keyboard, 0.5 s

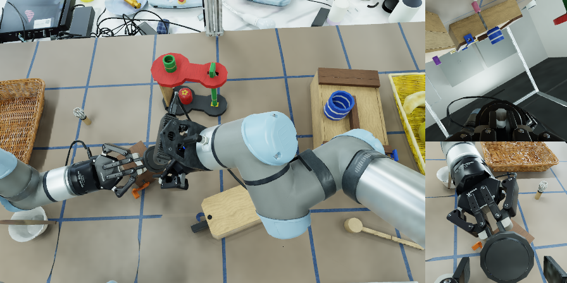R -141 563 216, -69 70 17, 12 -12 98, 80. L -179 590 221, 97 -5 24, -24 -46 86, 14. Camera 817, -4 91 41, 100 4 0

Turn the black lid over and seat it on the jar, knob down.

R> a4 f4 w1 x1 L> x13
